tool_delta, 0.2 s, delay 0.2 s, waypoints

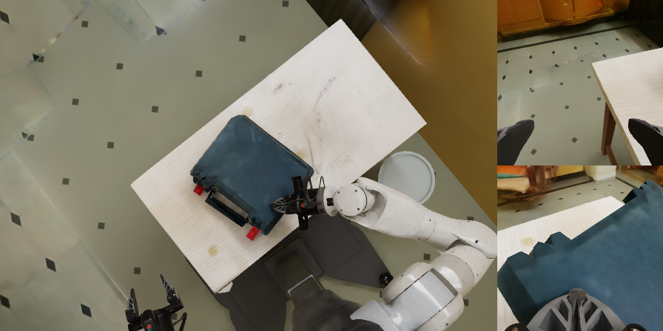R 73 1131 -52, -79 60 -11, -14 0 99, 0. L -279 1100 -275, -37 58 72, 91 6 41, 82. Camera 1272, 0 100 6, 100 0 0

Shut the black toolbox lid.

R490495515500499500500
